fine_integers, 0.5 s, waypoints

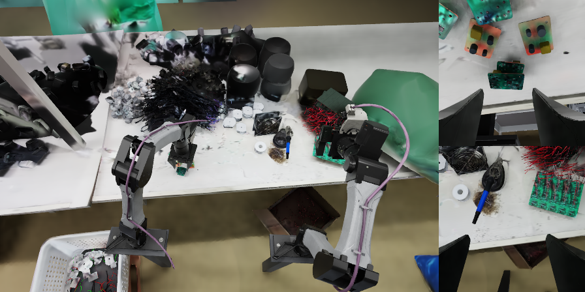R 279 -354 321, 84 1 -54, 1 -100 -1, 87. L 305 181 47, 0 2 -100, -14 -99 -2, 56. Camera -173 14 1003, 53 0 -85, 4 -100 2
27930,-35440,32106,-27519,-72,-14941,8700,30476,18075,4669,-31112,2146,-41,5552

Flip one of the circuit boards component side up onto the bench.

27931,-35439,32110,-27517,-72,-14943,8700,30575,18316,2825,-31123,2284,29,5588
